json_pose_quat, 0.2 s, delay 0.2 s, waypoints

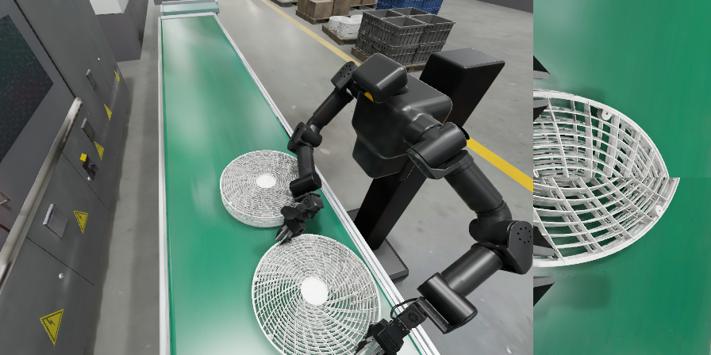R 449 140 56, 67 16 -72, 24 -97 1, 18. L 338 588 57, 67 17 -72, 25 -97 0, 18. Camera 655 615 973, -20 -66 -72, -95 30 0
{"right": {"position": [0.449, 0.140, 0.056], "rotation": [0.042, -0.921, -0.113, -0.371], "gripper": 0.018}, "left": {"position": [0.338, 0.588, 0.057], "rotation": [0.047, -0.920, -0.115, -0.372], "gripper": 0.018}}

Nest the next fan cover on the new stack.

{"right": {"position": [0.449, 0.140, 0.070], "rotation": [0.044, -0.921, -0.111, -0.372], "gripper": 0.019}, "left": {"position": [0.338, 0.585, 0.069], "rotation": [0.044, -0.921, -0.113, -0.371], "gripper": 0.019}}
